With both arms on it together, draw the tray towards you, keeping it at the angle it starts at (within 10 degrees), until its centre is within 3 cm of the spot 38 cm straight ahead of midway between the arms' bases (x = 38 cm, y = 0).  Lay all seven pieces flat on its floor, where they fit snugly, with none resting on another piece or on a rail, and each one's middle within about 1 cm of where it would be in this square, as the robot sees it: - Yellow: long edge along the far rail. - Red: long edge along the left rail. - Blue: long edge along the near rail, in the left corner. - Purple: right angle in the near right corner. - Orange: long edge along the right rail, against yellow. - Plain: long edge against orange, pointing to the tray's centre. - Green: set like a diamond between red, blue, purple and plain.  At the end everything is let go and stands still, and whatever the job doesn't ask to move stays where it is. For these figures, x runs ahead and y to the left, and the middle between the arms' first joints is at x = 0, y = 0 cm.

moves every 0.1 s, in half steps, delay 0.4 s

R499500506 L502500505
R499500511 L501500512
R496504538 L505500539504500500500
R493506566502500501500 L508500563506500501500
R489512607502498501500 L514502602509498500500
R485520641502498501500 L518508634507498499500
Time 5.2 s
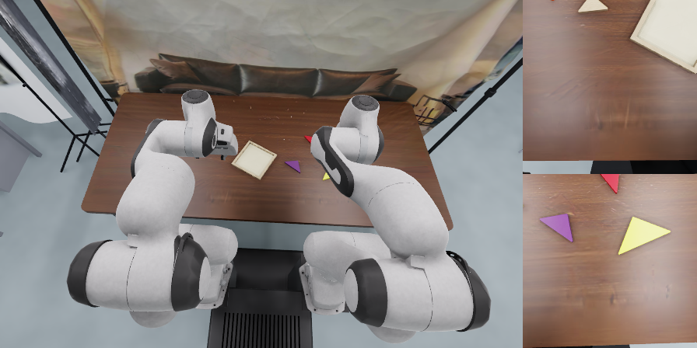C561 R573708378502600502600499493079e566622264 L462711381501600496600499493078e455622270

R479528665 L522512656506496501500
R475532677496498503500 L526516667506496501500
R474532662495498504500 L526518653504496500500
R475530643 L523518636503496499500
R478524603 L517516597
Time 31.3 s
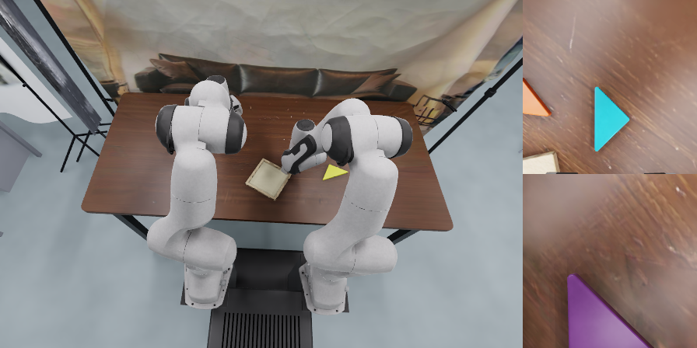C561 R549781416500600500564500577064e569639352 L465760452500600500582500558032e468639357

R497504501
R496504503
R496502503
R498502504
R500500504
R500500504
R500500504
R500500504
hold
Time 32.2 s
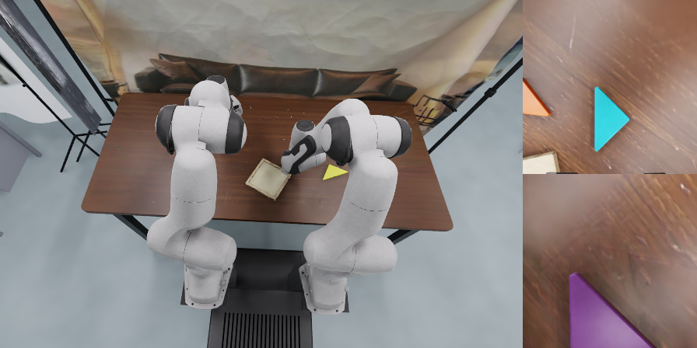C561 R549781416501600499564500577064e569639352 L465760452500600500582500558032e468639357

hold
R499502502500500500495
R499502502500500500495
R499502502500500500495
R499500502500500500495
R499500502500500500495
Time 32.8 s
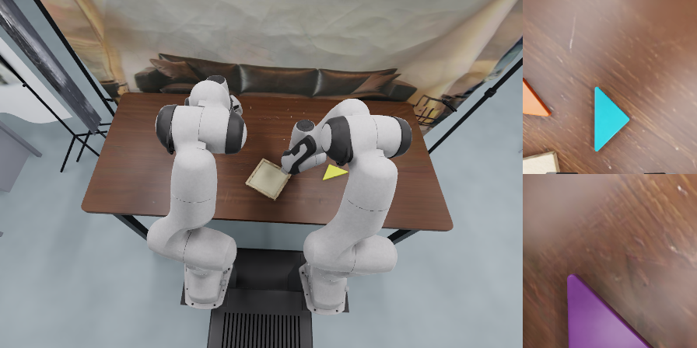C561 R549781416500600500564500577058e569639353 L465760452500600500582500558032e468639357

R500500500500500500495
R500500500500500500495
R500500500500500500495
R500500500500500500495
R500500500500500500495
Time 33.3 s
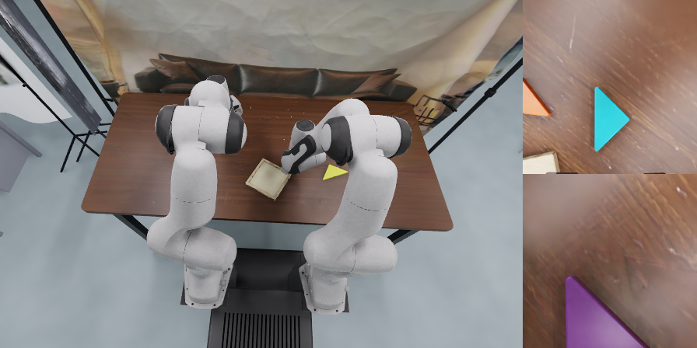C561 R549781416500600500564500577048e569639353 L465760452500600500582500558032e468639357

R500500500500500500495
R500500500500500500508
hold
hold
hold
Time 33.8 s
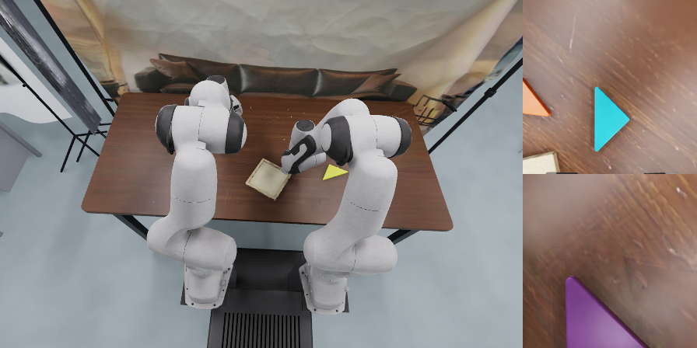C561 R549781416500600500564500577046e569639353 L465760452500600500582500558032e468639357

R500498500
hold
R500494500
R500488500
R501480498
R501470498
R497456492497510501500
R494444486497522501500
R482432470497550501500
R473424452497572501500
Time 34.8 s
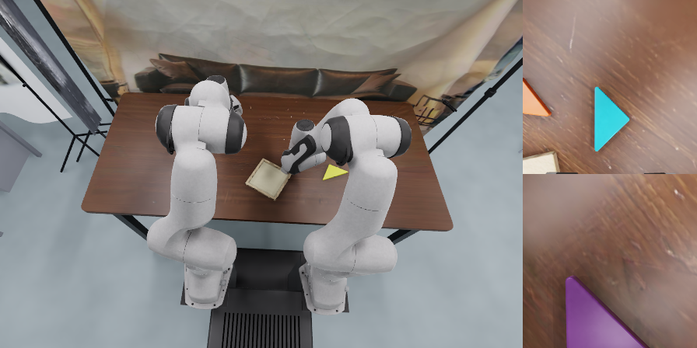C561 R549781417500600500564500577046e569638352 L465760452500600500582500558032e468639357

R458420424497598501500
R446418404496616500500
R440420385496636500500
R440426381496640500500
R460440400497608501500
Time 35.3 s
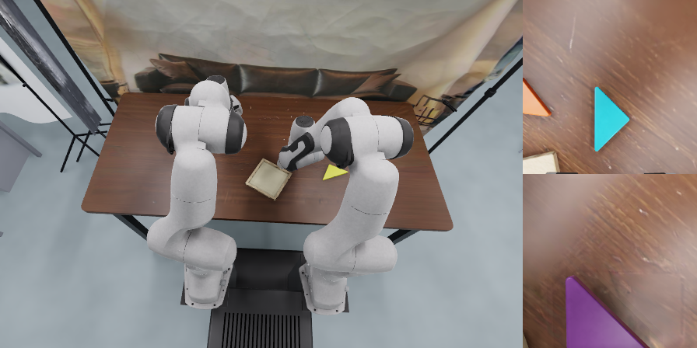C561 R544773415500600501588500547046e565633345 L465760452500600500582500558032e468639357

R463450402497606501500
R483462424497578501500
R475464415496600503500
R465466407496614503500
R454466397496632503500
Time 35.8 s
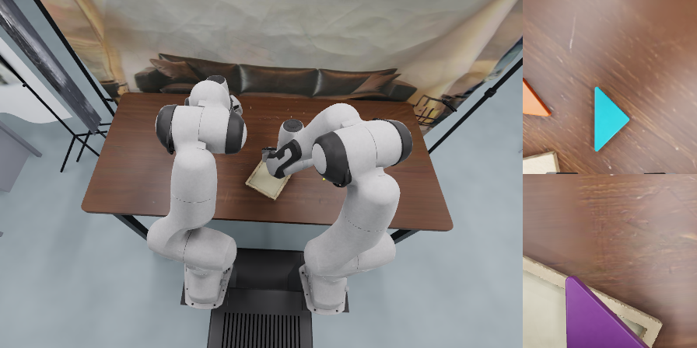C561 R532764402500600501598500480046e559626334 L465760452500600500582500558032e468639357

R455470400497626501500
R463474406497620501500
R480478426497594501500
R496482444497568501500
R509486462497540501500
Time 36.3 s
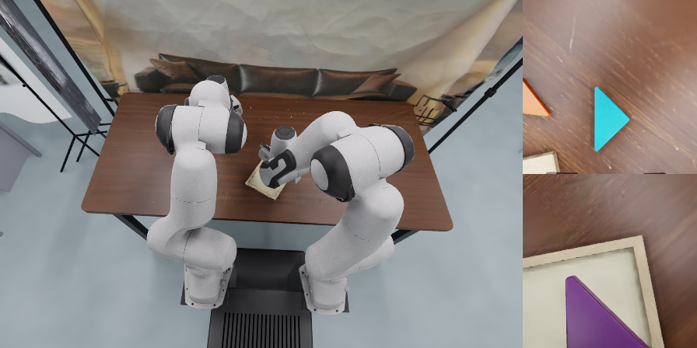C561 R522761389500600501557501418046e556622325 L465760452500600500582500558032e468639357

R515488472496522503500
R517488477496512503500
R514488478497508501500
R512488477
R512488477
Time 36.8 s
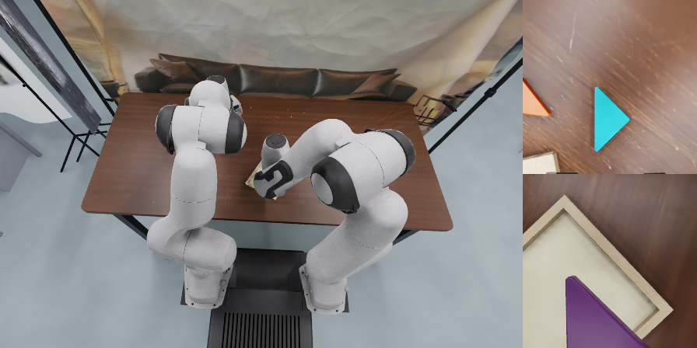C561 R519760384501600501526501403046e555621321 L465760452500600500582500558032e468639357

R511488479
R507488481
R504492488
R500496496
hold
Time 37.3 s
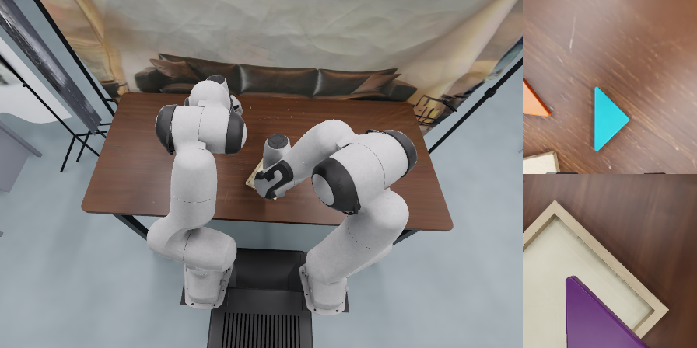C561 R520760382500600500523500403046e556620319 L465760452500600500582500558032e468639357

R498504504
R498506504
R498506504
R498506504
R498506504
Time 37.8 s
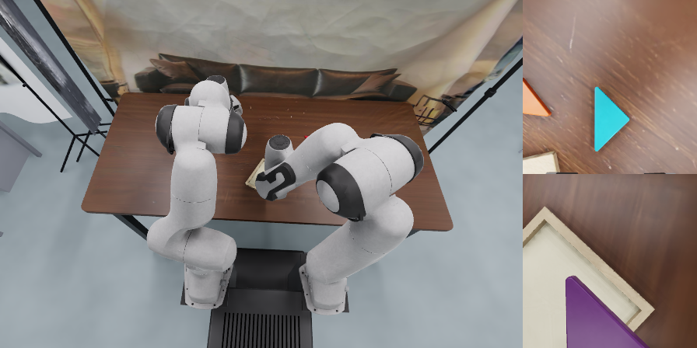C561 R521758381500600500522500402046e557619316 L465760452500600500582500558032e468639357

R498506504
R498506504
R498506504
R498506504
R497504505
R497502505
R496500507
R497500505
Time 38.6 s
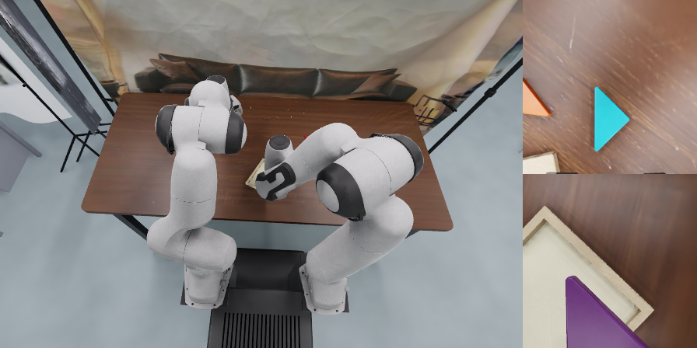C561 R521758380500600500523500403046e557619317 L465760452500600500582500558032e468639357

R498500504
hold
hold
hold
R502504501 L498504504500500500523
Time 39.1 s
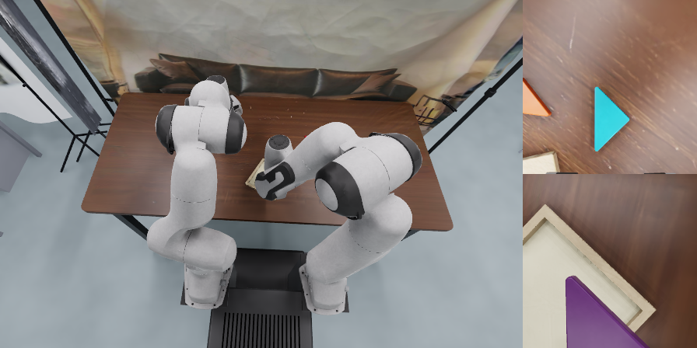C561 R521759381500600500523500403046e556620317 L465760452500600500582500558032e468639357

R502506501 L497506505502500501523
R502520501496500500500 L494518511502500501512
R501530503494500499500 L493530514
R502544505492498498500 L489542517
R501556507490498497500 L487552520
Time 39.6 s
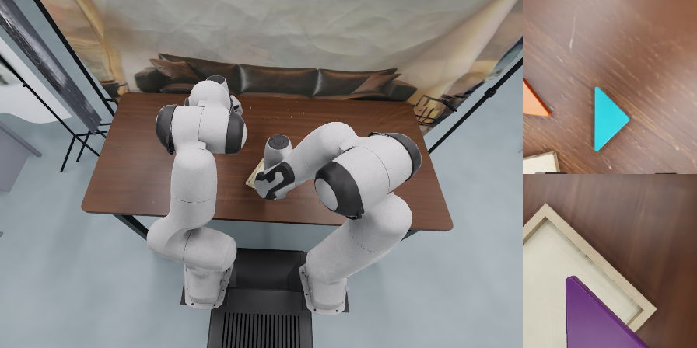C561 R521759381500600499523499403046e556620319 L465761452500600500582500558056e468640358

R503562508492500498500 L487558520
R503564508494500499500 L492560520
R503560508 L495554518
R503554508 L500548513
R503544508 L501538512501500494500
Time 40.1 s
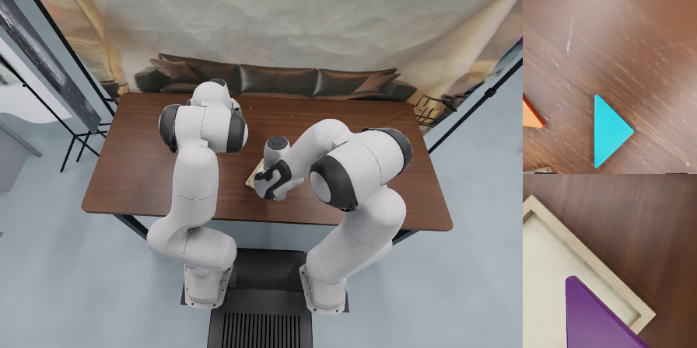C561 R520766380502600494523494403046e553623325 L463768453498600500581501558052e469644361

R504534509e473522526 L502530510501500494500
R506526510e476516517 L503522508501500494500
R504518509 L503516508501500494500
R501514507 L503512508502500492500
R500512504 L503512508502500492500
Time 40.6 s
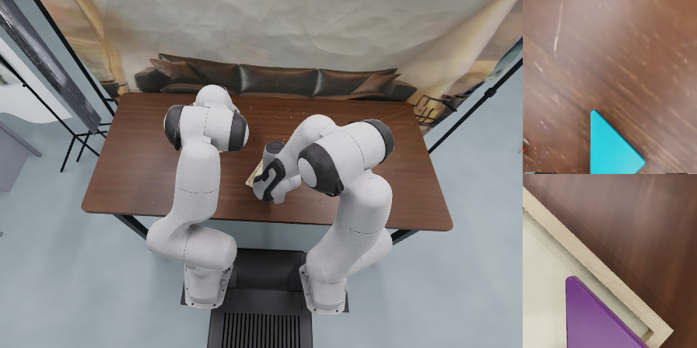C561 R520776380501600492523492403046e549628333 L462777454497600500582502558052e469649366

R502510505 L503512506502500492500
R502510505 L503512506502500492500
R502506505 L503508506501500494500
R502504505 L503504506501500494500
R502502505 L503500506501500494500
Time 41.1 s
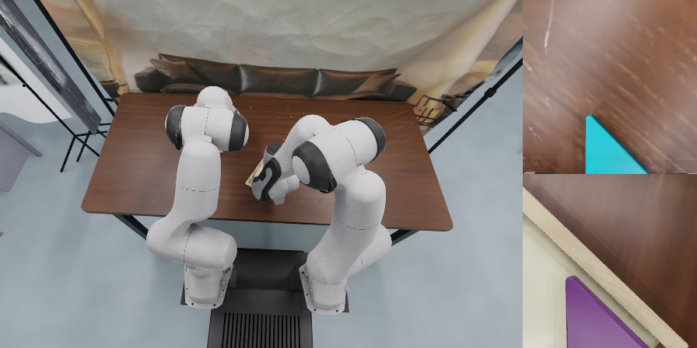C561 R521778381501600492523491403046e547630336 L462779454497600500582502558052e469651367

R502500505 L503500506502500492500
R502500505 L503500506502500492500
R502500505 L502500505501500494500
R503500504
hold
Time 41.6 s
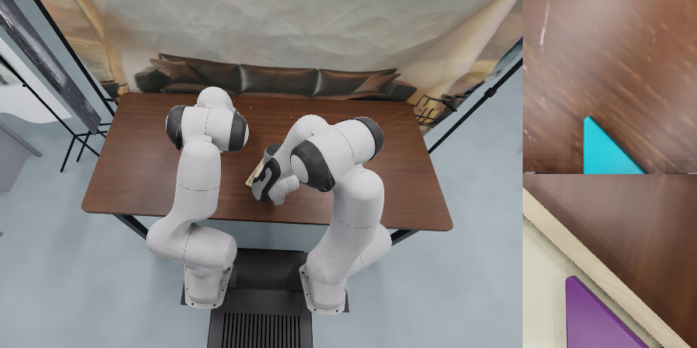C561 R521779381502600491523491403046e547630337 L462780455497600500582502558052e469652367

hold
hold
hold
hold
hold
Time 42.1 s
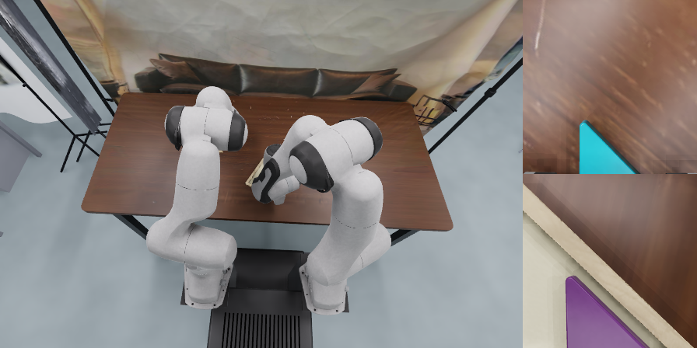C561 R521779382502600493523493403046e546630337 L462780455500600501582499558052e469652368

hold
R500500496 L501500498
R501502494 L501502498
R503502490
R502502488 L501504498498498499500
R502502488 L501504498
R502500488 L500504500
R502500488 L502504501
R502498488 L502504501
R502498488
R502498488
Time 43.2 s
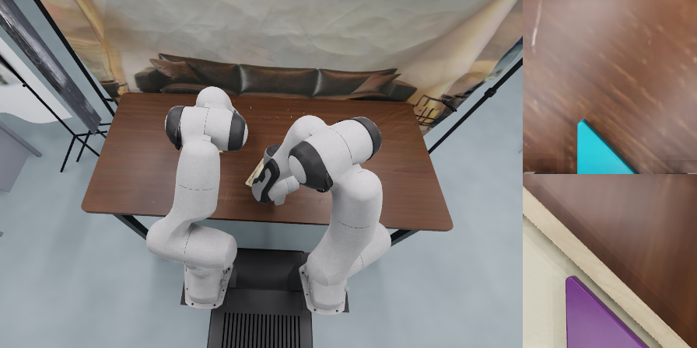C561 R521780381502600493523493403046e546631337 L462781455500600501581499558052e469652368

R501498489
R500496491e492496489
R498496495e492496489
R499494497
R502496496
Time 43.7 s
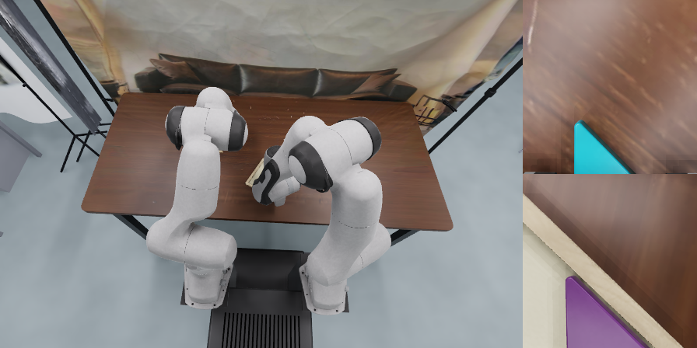C561 R521780380502600493523493403046e545631337 L462781455500600501581499558052e469653368

R505496498
R505496498
R506496497
R506496497
R506496497
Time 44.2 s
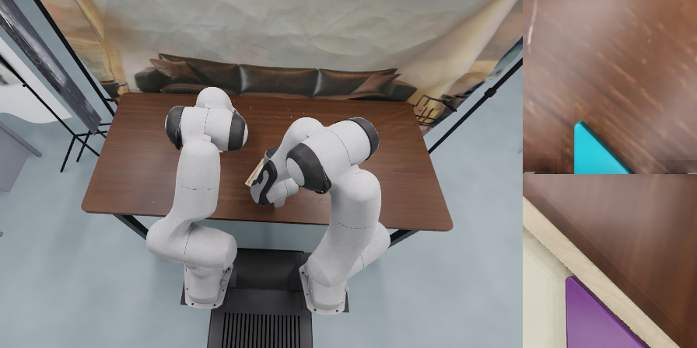C561 R521780379502600493524493403046e544631336 L462781455500600500581499558052e468653368

R506496497
R505496498
R503496499
hold
R497496501
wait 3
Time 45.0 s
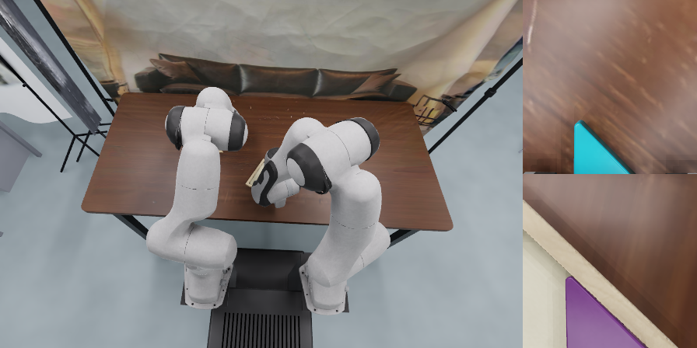C561 R522780379502600493523493403046e544630336 L462781455500600500581499558052e468653368

hold
hold
R500500500498500499514 L500500500500500500495
R500500500498500499509 L500500500500500500495
R500500500498500499505 L500500500500500500495
L500500500500500500495
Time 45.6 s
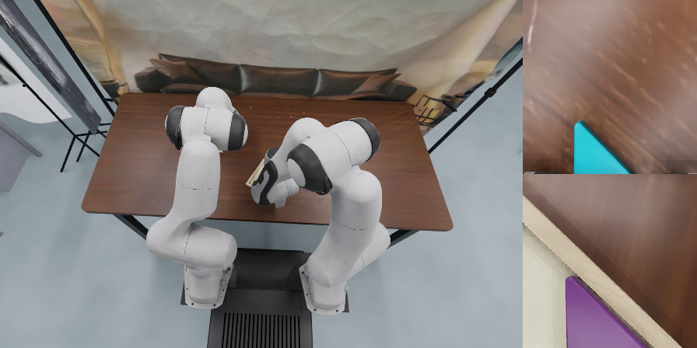C561 R521780379502600493523493403047e544630335 L462781455500600500581499558052e468653368

L500500500500500500495
L500500500500500500495
L500500500500500500495
L500500500500500500495
L498500499500500500495
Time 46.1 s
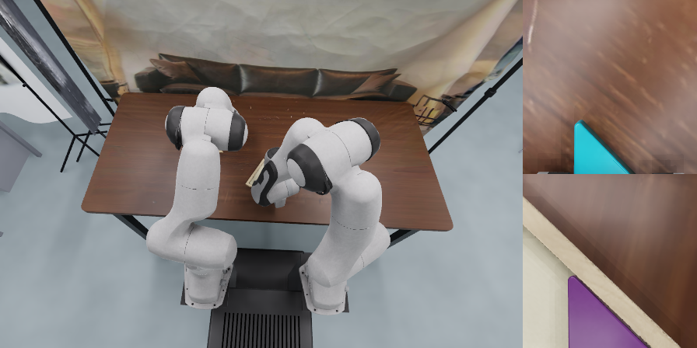C561 R522780378502600493523493403052e544630335 L462781455500600500581499559036e468653368

L498500499500500500495
L498500499500500500495
L500500500500500500508
hold
hold
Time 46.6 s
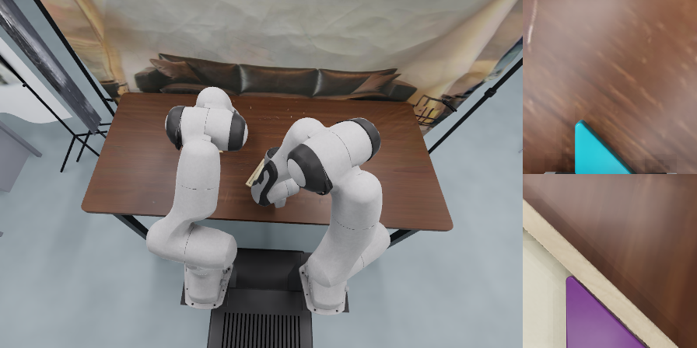C561 R522780378502600493523492403052e545630335 L462781455500600500581499559033e468653368

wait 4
R500498500 L500498500
R500494500
R502474501 L500494500
R504456502500498500500 L500488500
R514430512502490501500 L500480500
R524410519504482502500 L501470498
R549404535504470502500 L504458493
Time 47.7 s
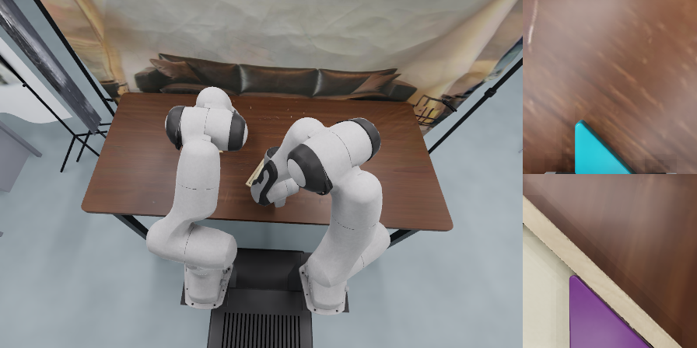C561 R521779379502600492523492403052e546629334 L462781455501600500581499559033e468653368

R571408546504462502500 L506448485500498500500
R599430565504454502500 L519438465497494501500
R620452581504448500500 L531434442497490501500
R641478601504440500500 L552432410496486500500
R651494617504436500500 L565430385496484500500
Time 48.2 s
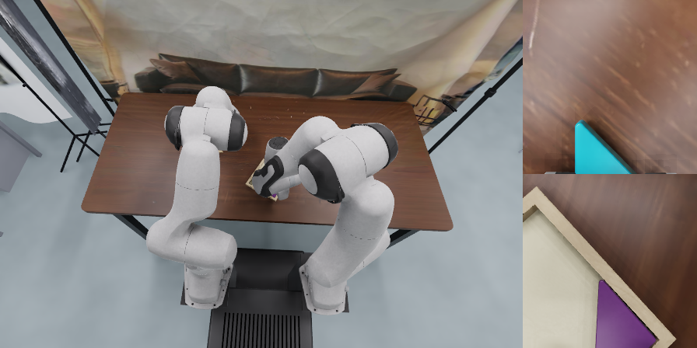C561 R525766384502600493534493406052e552624327 L463778456501600501581499559033e469651367

R660504631503430499500 L580432359495480502500
R666514641504428497500 L588432341496478500500
R665522647501428498500 L594438328496476500500
R664528649501428498500 L596446320498476499500
R653530643498430499500 L593456323499474497500
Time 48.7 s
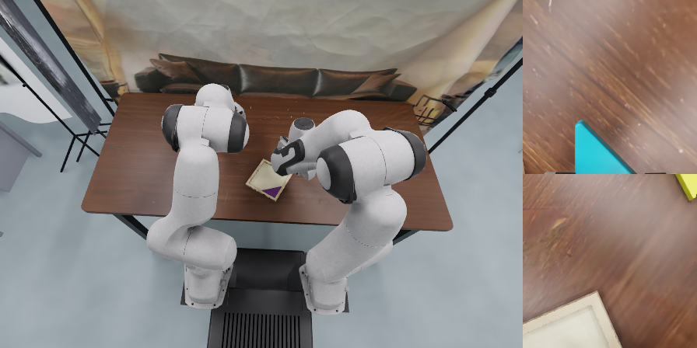C561 R552757404501600498569498428052e561623327 L475768444504600497574499567033e471640356

R642532639499434502500 L590466328501476498500
R621530627498438504500 L581474341502476496500
R606530616498444504500 L575480356502478496500
R583528595497452505500 L561486379503480495500
R568528581499458506500 L550490400503482495500
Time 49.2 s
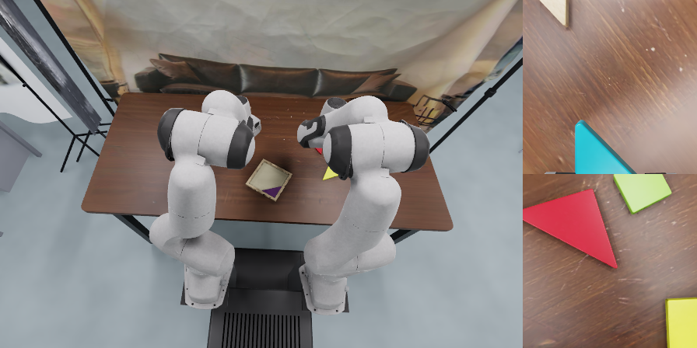C561 R580756426502600500592498462052e568628339 L493761418505600494563502577033e474629341

R546526558500468504500 L531492428503486495500
R532524542500476504500 L518492448504490497500
R517522527500486504500 L506492467504494497500
R510518516498492504500 L502492479504496497500
R506518510 L500492482
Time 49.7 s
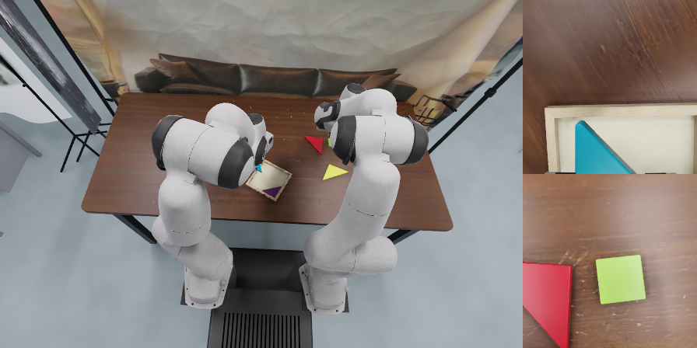C561 R597758443501600500600499494052e575636349 L506759397508599493553502585033e474623330

R505516507 L499494484
R506518505 L499494484
R508518506 L499494484
R508516506 L501494485
R508512506 L499494488
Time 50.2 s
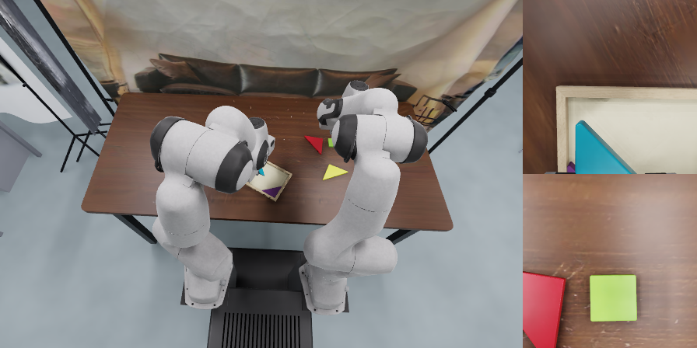C561 R598758445501600499600499498052e577639352 L507759396508599493551502586033e473622328

R504506505 L498496495
hold
L498500504
R498496499 L499502506
R499496497 L500502504
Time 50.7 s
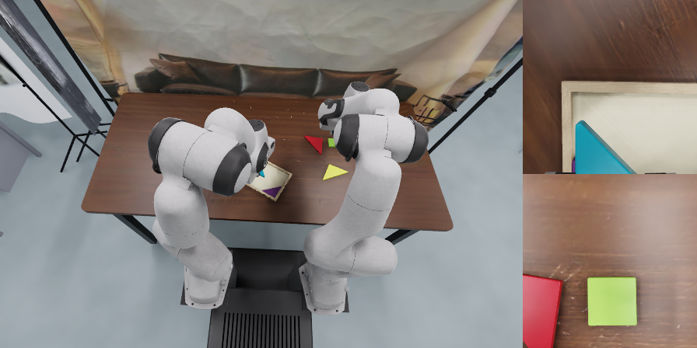C561 R599761445499600499600501498052e578640353 L507758393509599495551500586033e473622326

R502498496 L501502503
R502498496 L503502504
R502498496 L503502504
R500498496 L501502503
R500498496 L501502503
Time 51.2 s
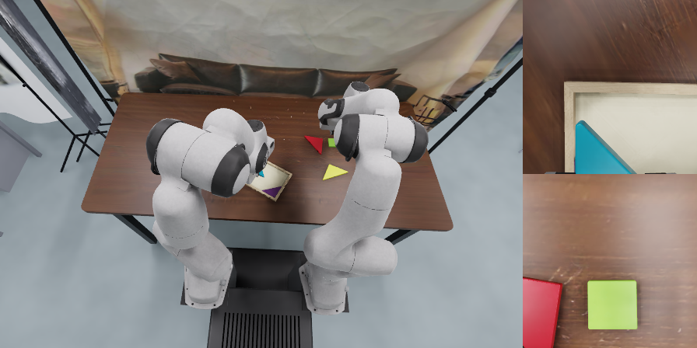C561 R599761446499600499600501499052e578640353 L507758393509599495551500586033e472621326

R499498497 L500502504
R499498497 L500502504
R499498497 L500502504
R499498497 L501502503
R499498497 L501504503
R499498497 L501504503
R499498497 L501504503
R500502500503502499514 L500508500
R500506500503502499514 L499512497
R499518506501502498508 L497522492
R499530511 L495532488
R500546518 L494546486
